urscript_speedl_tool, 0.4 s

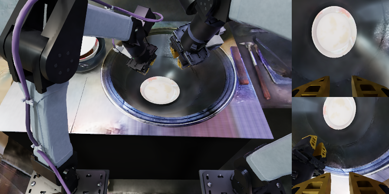R 90 374 405, -19 92 35, 46 39 -80, 16. L -2 506 509, 24 91 34, 56 -41 72, 21. Camera 559, -1 81 59, 100 2 0

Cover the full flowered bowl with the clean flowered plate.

halt
